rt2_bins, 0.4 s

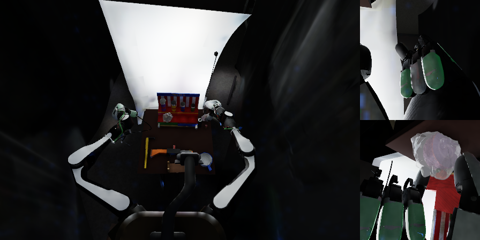R 621 -204 42, -7 76 -64, -99 -10 -2, 40, tips 45 104 70, 47 39 74, 21 76 6, 35 74 -11, 48 72 -25. L 577 274 135, 68 -55 -49, 52 83 -21, 40, tips 31 -103 74, 31 -37 77, 20 -73 13, 36 -71 1, 49 -73 -16. Camera -101 -20 1123, 54 0 -84, 0 -100 1

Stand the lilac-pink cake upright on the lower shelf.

0 128 127 119 127 128 127 161 128 128 128 128 128 128 128 128 128 128 128 128 128 128 128 128 128 128 128 128 128 133 128 128 128 128 128 128 128 128 128 128 128 128 128 128 128
